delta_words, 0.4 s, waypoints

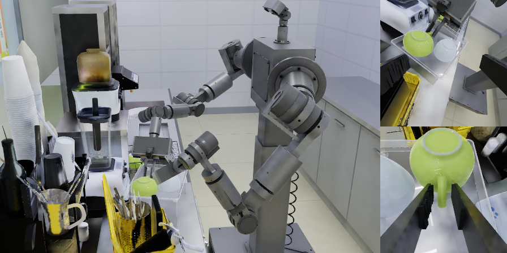R -176 779 1533, -10 73 -68, -99 0 15, 23. L -68 666 1345, -19 52 83, 86 -32 40, 95. Camera 1192, 0 34 94, 100 0 0

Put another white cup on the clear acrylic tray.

R right 1 up 6 away 4 tipaway 0 close 1 L down 1 tipaway 0 open 1
